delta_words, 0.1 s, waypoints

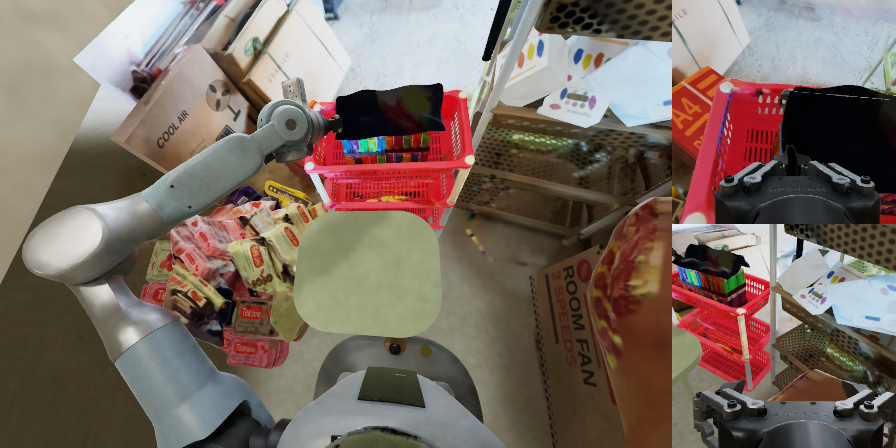R 580 466 91, -32 59 74, 91 -3 42, 104. L -110 596 533, 19 75 63, 98 -18 -8, 10. Camera 1330, -17 91 38, 98 19 0

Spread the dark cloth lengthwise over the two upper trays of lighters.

L left 7 down 1 near 10 tipaway 0 close 10
